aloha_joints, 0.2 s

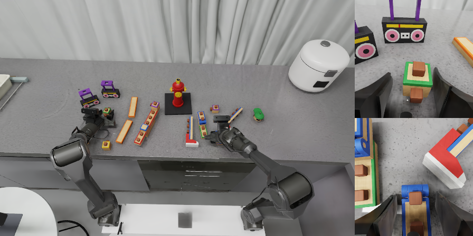R joints 27 82 -50 -20 34 37, 324 -178 18, 51 3 -86, 7 -100 0, 54. L joints 28 103 -46 61 -43 -38, 442 384 12, 90 -17 -40, -18 -98 3, 58. Camera -145 11 870, 55 1 -83, 3 -100 0
[0.490, 1.803, -0.807, 1.060, -0.753, -0.667, 0.58, 0.463, 1.439, -0.866, -0.353, 0.595, 0.645, 0.54]

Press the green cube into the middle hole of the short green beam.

[0.489, 1.807, -0.805, 1.041, -0.759, -0.659, 0.57, 0.454, 1.442, -0.875, -0.338, 0.593, 0.634, 0.56]
